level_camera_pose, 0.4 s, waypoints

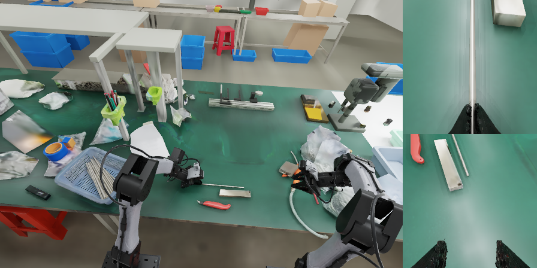R 418 702 408, -69 66 28, 38 1 92, 40. L 18 855 483, 77 64 -3, -6 4 -100, 6. Camera 877, 2 72 70, 100 -3 0
R604675352431566528538501592040 L504714371577564497494504400006

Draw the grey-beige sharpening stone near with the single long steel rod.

R604675352430566528538501592040 L504716368575565494493499400000
